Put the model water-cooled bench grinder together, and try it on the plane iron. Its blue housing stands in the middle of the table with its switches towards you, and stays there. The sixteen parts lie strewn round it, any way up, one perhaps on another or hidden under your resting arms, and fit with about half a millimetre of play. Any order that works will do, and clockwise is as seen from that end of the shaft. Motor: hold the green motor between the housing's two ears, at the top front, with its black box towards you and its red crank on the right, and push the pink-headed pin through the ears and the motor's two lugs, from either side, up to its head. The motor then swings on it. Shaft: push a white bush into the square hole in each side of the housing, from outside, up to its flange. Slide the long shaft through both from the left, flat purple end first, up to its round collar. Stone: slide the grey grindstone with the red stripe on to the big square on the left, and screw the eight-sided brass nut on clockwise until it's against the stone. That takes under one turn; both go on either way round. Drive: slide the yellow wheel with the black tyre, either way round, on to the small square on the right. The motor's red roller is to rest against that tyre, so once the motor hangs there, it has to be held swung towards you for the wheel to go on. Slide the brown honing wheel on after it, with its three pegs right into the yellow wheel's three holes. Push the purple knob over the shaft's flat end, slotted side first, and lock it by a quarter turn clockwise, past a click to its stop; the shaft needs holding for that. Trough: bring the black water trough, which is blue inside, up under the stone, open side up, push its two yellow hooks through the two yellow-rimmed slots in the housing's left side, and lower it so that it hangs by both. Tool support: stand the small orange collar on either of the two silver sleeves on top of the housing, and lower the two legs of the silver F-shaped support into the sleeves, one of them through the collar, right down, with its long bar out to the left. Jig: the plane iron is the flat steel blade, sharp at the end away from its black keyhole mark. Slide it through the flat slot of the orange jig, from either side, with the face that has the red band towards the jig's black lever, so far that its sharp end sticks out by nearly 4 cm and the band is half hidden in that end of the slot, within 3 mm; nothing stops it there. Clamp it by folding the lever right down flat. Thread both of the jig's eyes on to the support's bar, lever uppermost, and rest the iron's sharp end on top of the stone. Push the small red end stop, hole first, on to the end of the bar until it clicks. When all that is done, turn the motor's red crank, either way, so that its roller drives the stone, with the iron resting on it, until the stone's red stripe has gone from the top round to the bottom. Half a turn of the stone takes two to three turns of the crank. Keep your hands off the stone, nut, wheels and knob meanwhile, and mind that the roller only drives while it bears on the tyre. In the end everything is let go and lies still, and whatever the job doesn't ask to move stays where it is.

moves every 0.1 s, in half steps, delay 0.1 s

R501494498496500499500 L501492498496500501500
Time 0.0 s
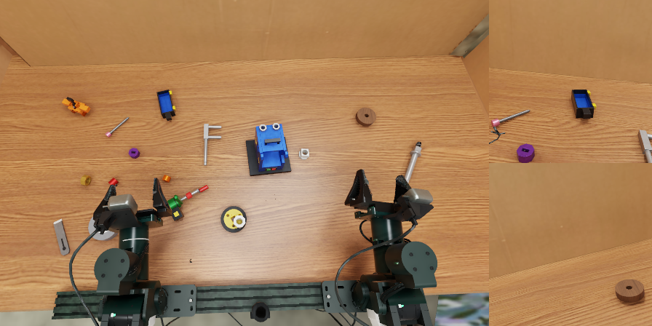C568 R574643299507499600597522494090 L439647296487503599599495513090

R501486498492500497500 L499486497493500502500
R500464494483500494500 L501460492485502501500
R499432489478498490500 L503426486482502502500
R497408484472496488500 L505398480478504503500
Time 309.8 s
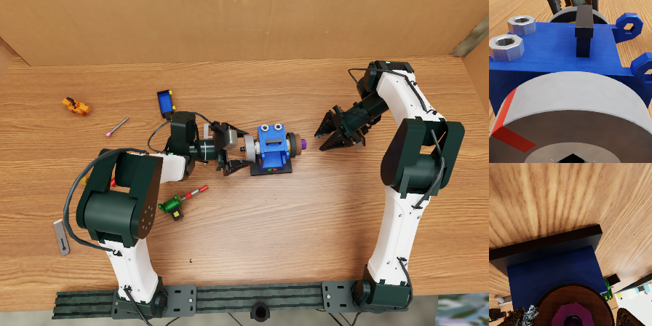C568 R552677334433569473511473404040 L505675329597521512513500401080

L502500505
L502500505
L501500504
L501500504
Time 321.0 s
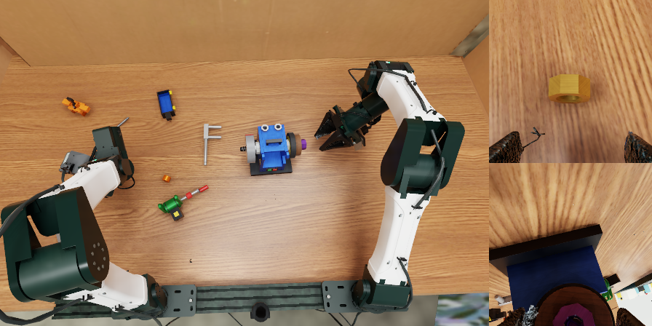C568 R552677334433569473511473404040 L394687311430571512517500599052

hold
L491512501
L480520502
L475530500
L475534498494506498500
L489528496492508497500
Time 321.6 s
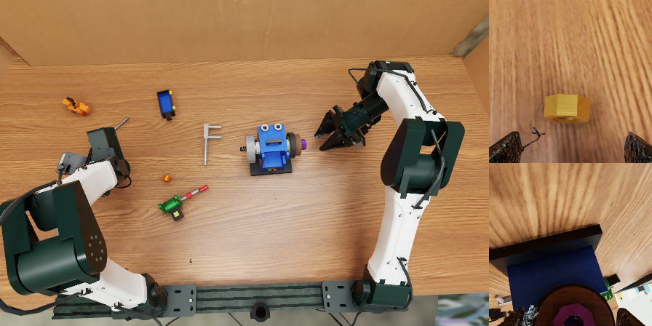C568 R552677334433569473511473404040 L390689312429569513515497599052

L493526496491508495500
L495528496493508496500
L495530496493506496500
L499524496493506496500
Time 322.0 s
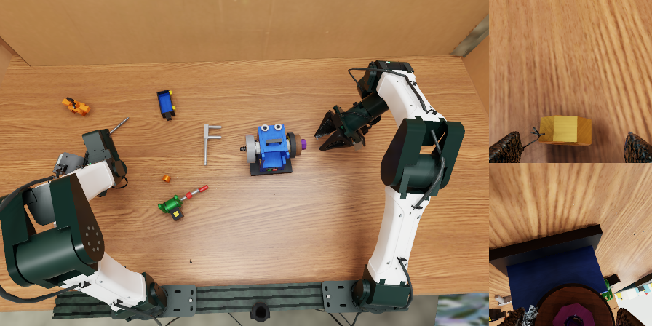C568 R552677334433569473511473404040 L386691313429569513515497599052

L501522496494506494500
L498518499498506495500
L496520501498506495500
L496522499495506496500
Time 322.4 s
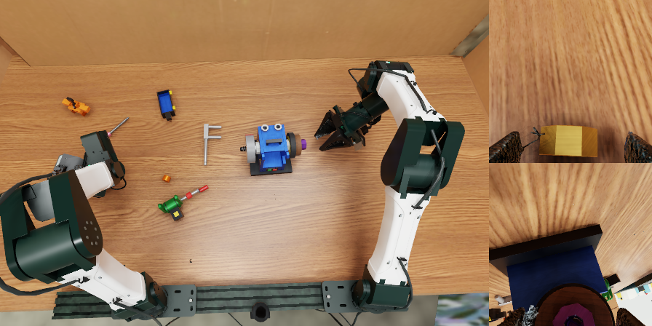C568 R552677334433569473511473404040 L385693313429569513516498599052

L501520498495506496500
L504516499495506496500
L506510500498506495500
L506508500498504495500
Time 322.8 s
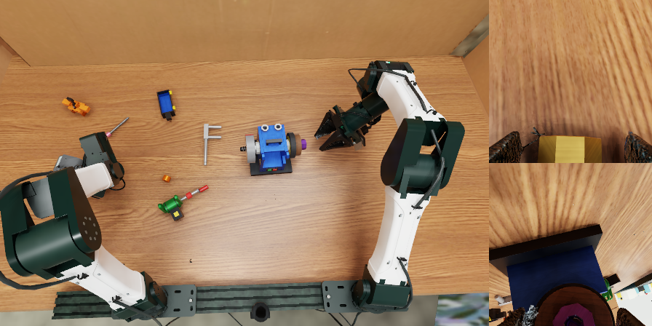C568 R552677334433569473511473404040 L384695313429569512516499599052

L506508500498504495500
L506508500498504495500
L506506500
L504506499
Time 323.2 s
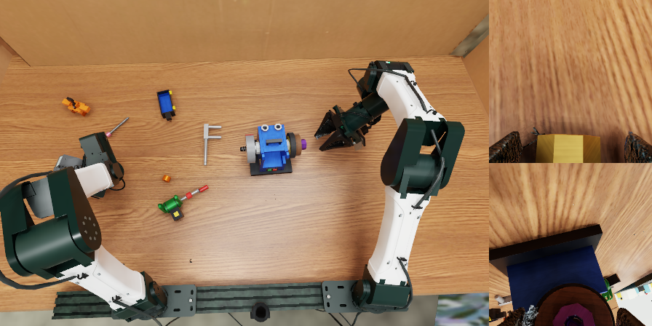C568 R552677334433569473511473404040 L384696313430570513517499599052

L503504497
L503502497
hold
hold
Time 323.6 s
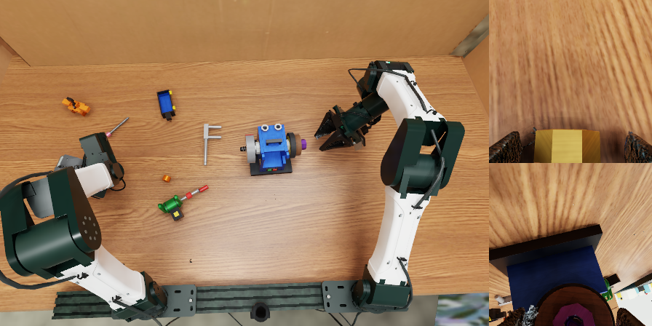C568 R552677334433569473511473404040 L384696313431571513518499598052

hold
hold
L500500500501500503460
L500500500501500503460
